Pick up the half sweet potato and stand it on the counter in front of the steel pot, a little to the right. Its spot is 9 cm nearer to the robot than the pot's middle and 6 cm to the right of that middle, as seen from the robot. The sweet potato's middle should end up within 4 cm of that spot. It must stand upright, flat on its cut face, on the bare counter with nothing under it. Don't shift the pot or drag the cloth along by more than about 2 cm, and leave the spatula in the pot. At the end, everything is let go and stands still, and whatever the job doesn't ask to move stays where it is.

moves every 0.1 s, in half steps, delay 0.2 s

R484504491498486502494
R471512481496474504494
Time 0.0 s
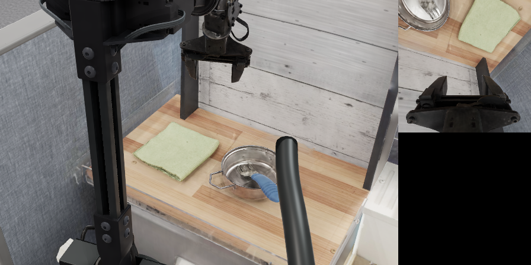C538 R505602416502592539401496513052

R436522467494460506500
R410530455492448506500
R389538452490438509500
R383544454489432511500
R392548460489430511500
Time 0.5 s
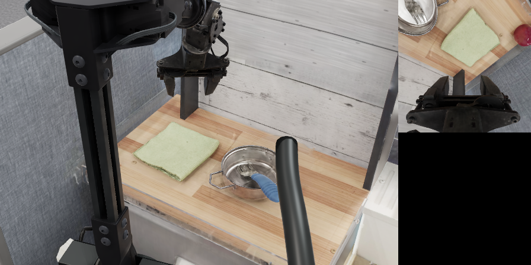C538 R493606410487593535402493481046

R400552463489430511500
R418550472488436509500
R433550477486440507500
R455538488488452507500
R472528495492462506500
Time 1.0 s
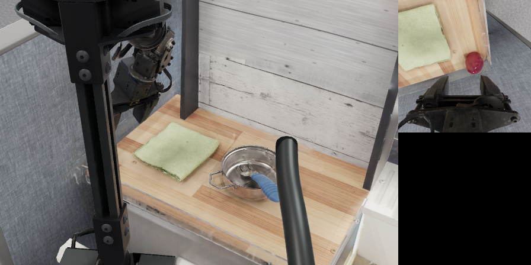C538 R470616402465593515430485430046

R486514503496482504500
R492508500496496502500
R496504500
R496504498
R496504498
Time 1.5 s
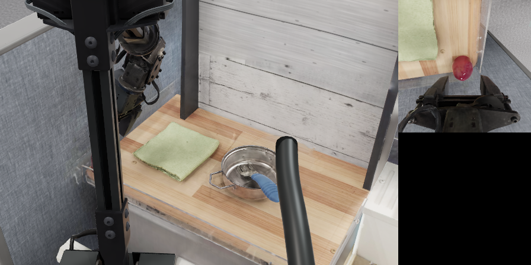C538 R466620400461592504447481417046

R496504500
R496504500
R496504498
R496504498
R496504500
R496504500
R496504498
R496504500
R490518501
R486532501
R486540501
R488538501
R490532501
R492524498
R494520498
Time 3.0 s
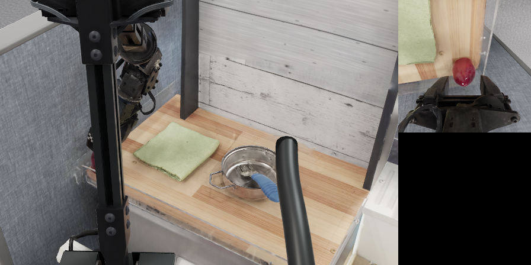C538 R463626402460592503447480417046

R492522498
R492524498
R494520498
R494518498
R494518496
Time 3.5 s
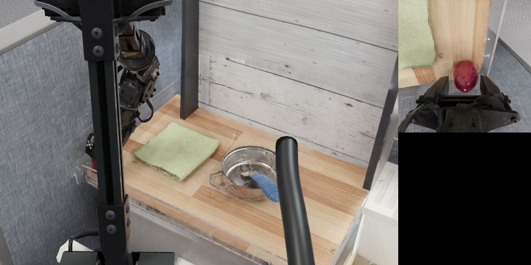C538 R462629402460592503447480417046

R496514496
R496510496
R496508496
R496508496
R498508496
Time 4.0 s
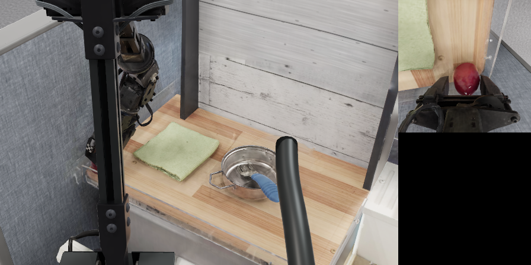C538 R462630402460592503447480417046

R498508496
R498504498
R498504496
R498504498
R498504498
R498504498
R498504496
R498504498
R498504498
R498504498
R498504498
R498504498498498500480
R498504498498498500480
R498502498500500500488
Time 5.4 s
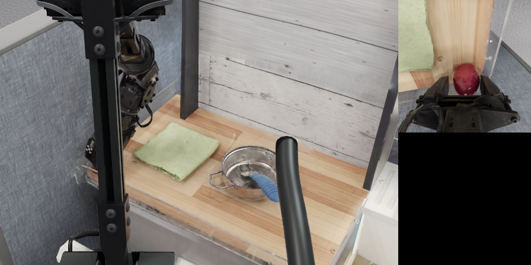C538 R462631402460592502448479417039

R498502498500500500490
R498502498500500500490
R500502498500500500490
R502488502
R504476504
R516452501
R528432497
R530438500
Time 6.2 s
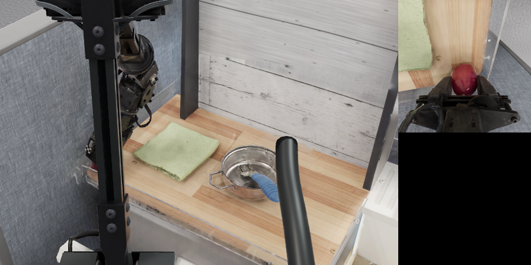C538 R462630401459591501449478417037

R532456500
R522478499
R514490501
R510494501
R510496501
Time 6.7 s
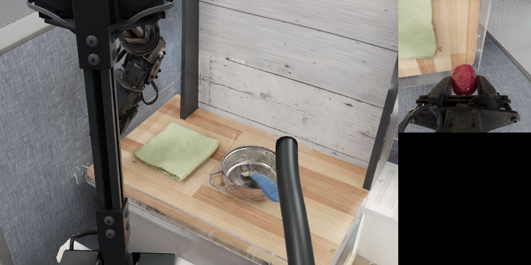C538 R465620400458591502450479416037

R510496501
R510496501
R510496501
R510496501
R508496502
R506496502
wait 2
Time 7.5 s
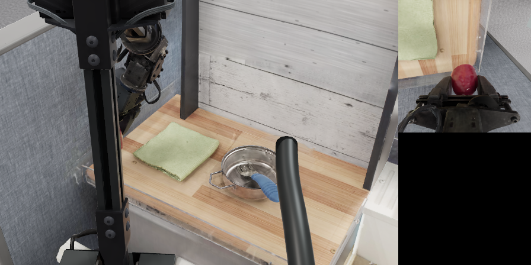C538 R466619400459591502449479417037

hold
R517498489498516498490
R531496478498532500490
R564494457502552500490
R587494441500566500490
R605494431500580500490
R609496430502586500490
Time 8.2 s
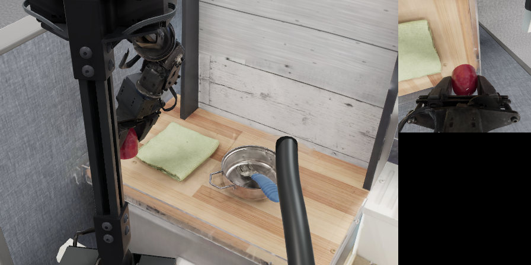C538 R474618395462592510430478431037

R606504428502590500490
R603508433502594500490
R591516437502588502490
R585520442502582500490
R573528448500570502490
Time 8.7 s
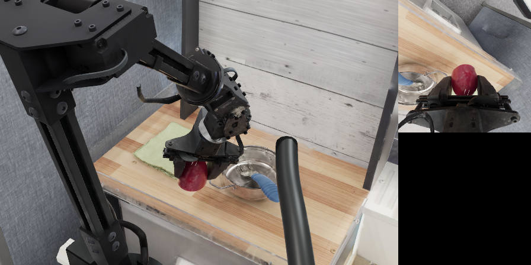C538 R500619379479592533402479496037

R562532453500560502490
R548538461500536502490
R534542468498518502490
R521542479498510502490
R509540486498504504490
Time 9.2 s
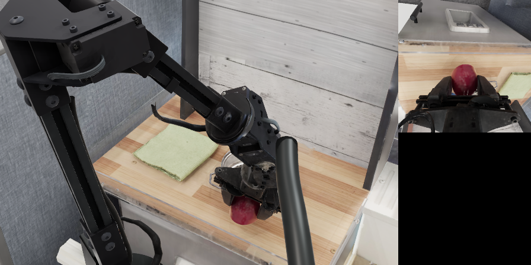C538 R516624369498591541411479540037

R501532490
R500524494
R500514496
R498510496
R498506496
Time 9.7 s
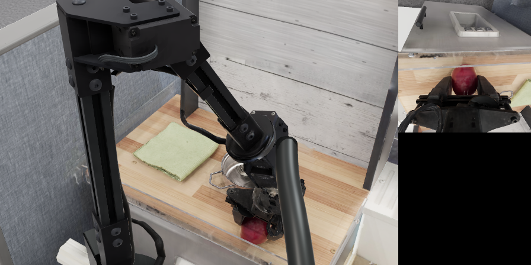C538 R519631367497591541412478542037

R498506496
R498506496
R498506496
R498506496
R498506496
R498506496
R496506498
R496504496
R496504496
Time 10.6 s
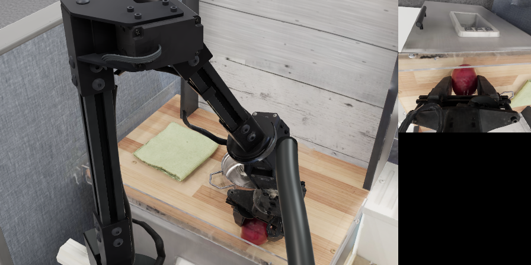C538 R519631367498591541412478543037

R498504498
R498504498498502500514
R496504496498502500512
R496504498498500500507
hold
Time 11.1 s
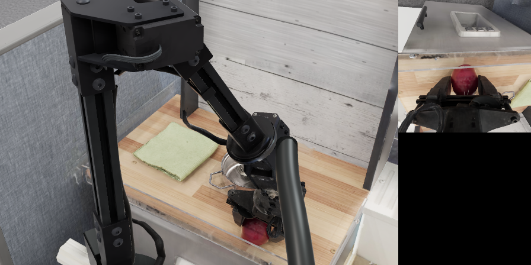C538 R519631367498591541412479543044

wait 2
R500484502
R500468502
R500434500
R500406500
R506416502504498492500
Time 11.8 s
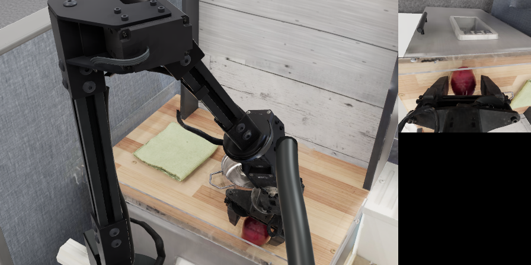C538 R518629365496592539414477546048

R506438500504498494500
R504468496
R504486498
R502496498
R502496498
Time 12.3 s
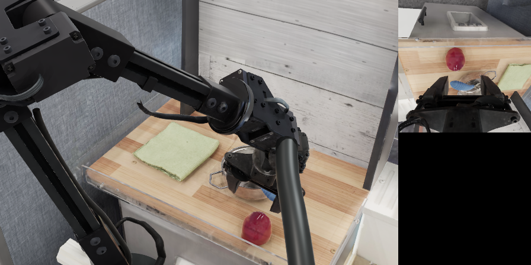C538 R518615366497591541413478543048

R502496500
R502496498
R502496498
R502496498
R502496498
R502496498
R502496498
R502496498
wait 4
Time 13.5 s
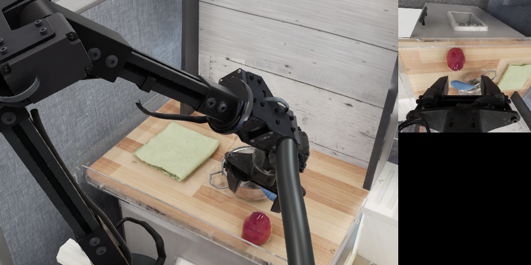C538 R518615365497591540413478543048

hold
hold
hold
hold
hold
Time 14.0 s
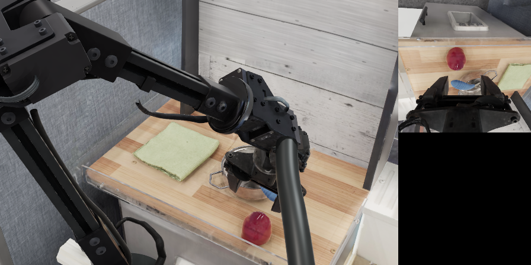C538 R518615365497591540413478543048

hold
hold
hold
hold
hold
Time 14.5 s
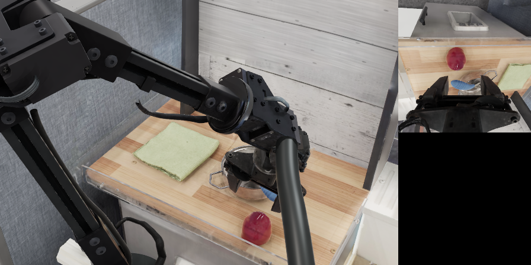C538 R518615365497591540413478543048

done
